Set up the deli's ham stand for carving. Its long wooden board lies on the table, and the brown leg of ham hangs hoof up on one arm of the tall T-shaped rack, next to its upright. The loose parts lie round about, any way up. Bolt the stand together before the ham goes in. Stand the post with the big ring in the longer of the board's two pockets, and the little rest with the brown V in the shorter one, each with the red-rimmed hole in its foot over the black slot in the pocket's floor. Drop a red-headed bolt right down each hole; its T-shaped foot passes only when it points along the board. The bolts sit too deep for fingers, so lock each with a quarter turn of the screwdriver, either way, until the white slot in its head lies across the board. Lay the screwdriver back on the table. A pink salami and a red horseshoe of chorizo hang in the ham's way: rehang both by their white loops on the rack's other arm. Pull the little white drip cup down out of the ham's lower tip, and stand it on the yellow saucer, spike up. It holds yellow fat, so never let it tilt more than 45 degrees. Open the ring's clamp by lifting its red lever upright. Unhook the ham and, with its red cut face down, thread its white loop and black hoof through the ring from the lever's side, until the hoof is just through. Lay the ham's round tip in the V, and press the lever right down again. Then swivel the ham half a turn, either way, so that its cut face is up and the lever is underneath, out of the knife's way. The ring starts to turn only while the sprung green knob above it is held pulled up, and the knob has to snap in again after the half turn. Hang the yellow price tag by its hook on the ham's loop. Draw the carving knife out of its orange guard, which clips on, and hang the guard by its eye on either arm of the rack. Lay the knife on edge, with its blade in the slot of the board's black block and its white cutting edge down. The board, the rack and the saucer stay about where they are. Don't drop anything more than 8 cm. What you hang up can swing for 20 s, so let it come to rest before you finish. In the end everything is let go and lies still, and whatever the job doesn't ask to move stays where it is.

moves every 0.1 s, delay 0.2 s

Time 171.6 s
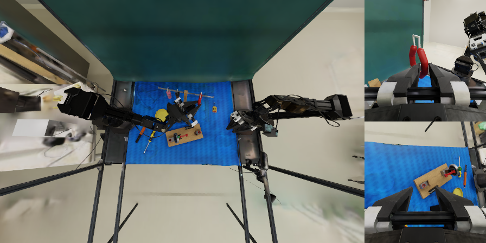C579 R564636264446569452417448520045 L529623295584494554555499416011

L549539497500500505490
L536529516500496503490
L524517532500493501490
L512502532500494499490
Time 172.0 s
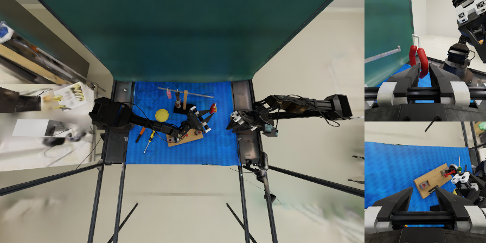C579 R564636264446569452417448520045 L546640291584501554554504416011

L506495524500496498490
L503492515500497498490
L503491510500498498490
L501488506
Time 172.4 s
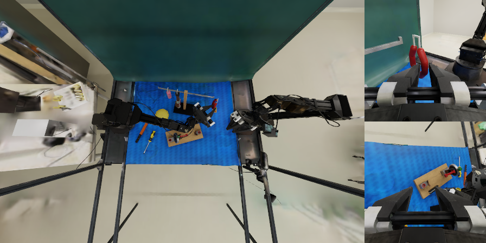C579 R564636264446569452417448520045 L549644301580501560560504420011

L500488505
L500487502
L500487501
L500487501
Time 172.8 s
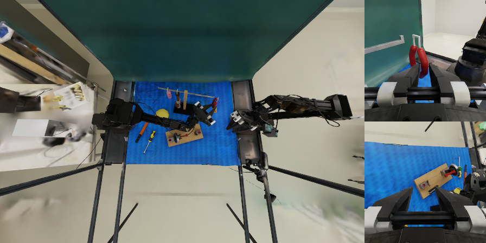C579 R564636264446569452417448520045 L550645303580502560560504420011

L500488501
L500489500
L499489501
L499490501
L499491501
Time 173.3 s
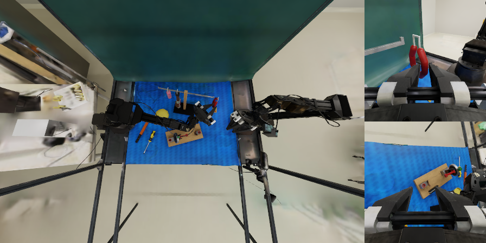C579 R564636264446569452417448520045 L550644303580501561560504420011

L500493500
L500495500
L500497500
hold
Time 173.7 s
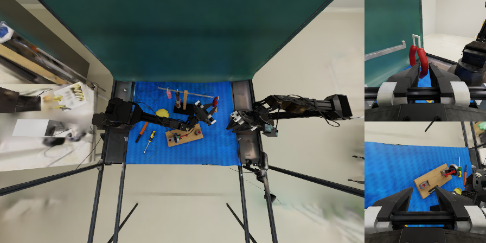C579 R564636264446569452417448520045 L550642303580500560560504420011

hold
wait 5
L497501501
L495501501499500499490
L493501503
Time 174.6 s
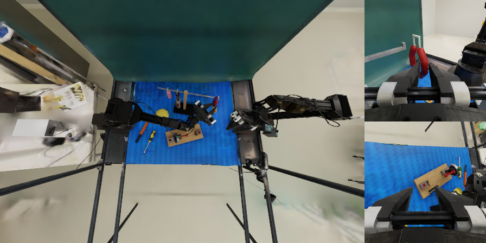C579 R564636264446569452417448520045 L550641303580500560560503420011

L491505504
L493506504
L496506503
L497505502
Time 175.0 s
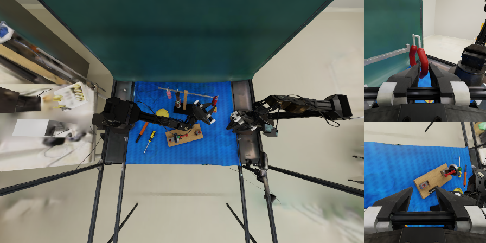C579 R564636264446569452417448520045 L548640304580499560560502420011

L497506501
L498506501
L498506501
L498505501
L499504501
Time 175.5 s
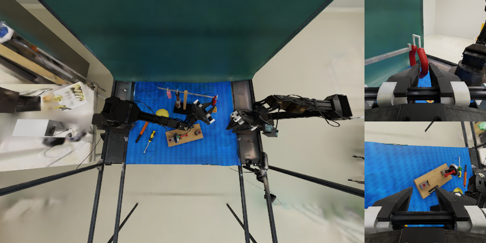C579 R564636264446569452417448520045 L548641304580499560560502420011

L500502500
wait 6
L500502501
L499504502
L499504501
L500502501
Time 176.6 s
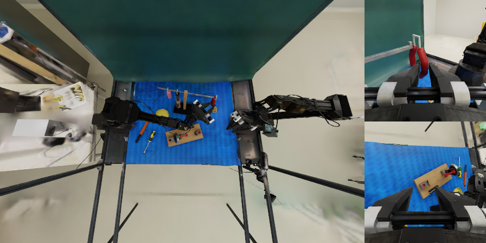C579 R564636264446569452417448520045 L547642304580500561561502420011

L500501499
L500502499
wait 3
L497501500
L494502500500501500490
L495499500
